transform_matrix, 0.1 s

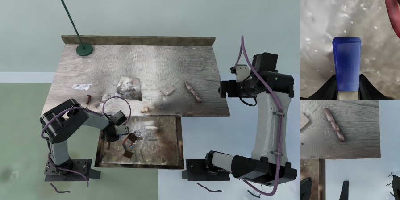R 275 -400 298, 45 -1 -89, 0 -100 1, 90. L 182 160 -82, 0 2 -100, -95 -30 -1, 23. Camera -80 -41 877, 47 -2 -88, 0 -100 2
right matrix: 0.895 -0.001 0.446 0.275 0.005 -1.000 -0.013 -0.400 0.446 0.014 -0.895 0.298; gripper: 0.090
left matrix: 0.303 -0.953 0.002 0.182 -0.953 -0.303 0.025 0.160 -0.023 -0.010 -1.000 -0.082; gripper: 0.023

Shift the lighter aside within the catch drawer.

right matrix: 0.895 -0.001 0.446 0.275 0.005 -1.000 -0.013 -0.400 0.446 0.014 -0.895 0.299
left matrix: 0.304 -0.953 0.010 0.184 -0.953 -0.303 0.020 0.159 -0.016 -0.016 -1.000 -0.080; gripper: 0.018
